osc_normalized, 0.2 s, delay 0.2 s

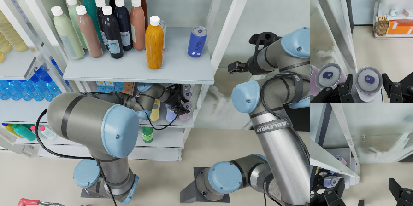R 373 -341 426, 49 1 -87, -2 -100 -2, 88. L 374 -163 135, 3 -75 -66, -100 -3 -1, 63. Camera -139 4 983, 53 1 -85, 3 -100 1

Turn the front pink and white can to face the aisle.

[0.000, 0.000, 0.000, 0.000, 0.000, 0.000, -1.00, -0.004, 0.000, 0.038, 0.009, 0.013, 0.185, 0.66]
